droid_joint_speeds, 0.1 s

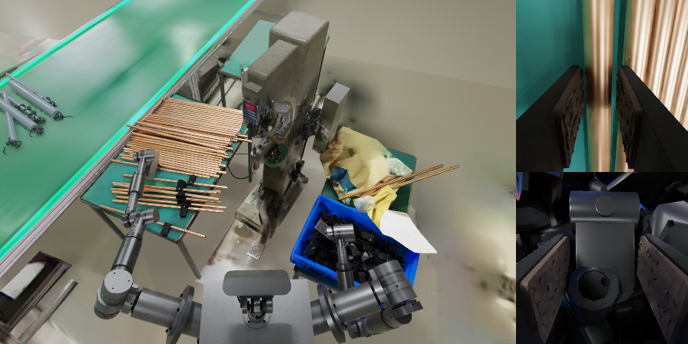R joints 96 -114 -83 -120 -21 101 41, 360 -375 70, 33 -30 -89, -67 -74 0, 38. L joints 19 85 -130 -12 8 57 -73, 805 542 19, 43 -3 -90, 88 -20 43, 19. Camera -183 10 1389, 57 -2 -82, -2 -100 1

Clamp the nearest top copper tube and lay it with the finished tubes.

[-0.03, 0.00, -0.01, 0.00, 0.01, -0.02, 0.00, 0.61, -0.05, -0.03, 0.00, 0.11, 0.02, -0.05, -0.01, 0.83]
